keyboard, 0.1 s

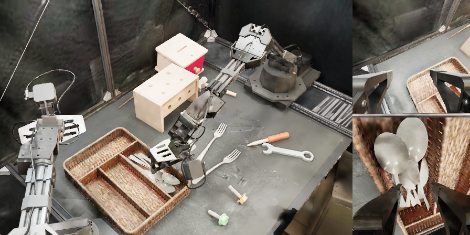R -54 860 679, -40 92 0, -72 -31 -62, 36. L -321 698 675, -23 66 72, 95 0 31, 60. Camera 917, 0 69 72, 100 0 0

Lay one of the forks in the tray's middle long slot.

R> d8 r9 w3 e2 l1 L> d13 f5 w4 k1 e2
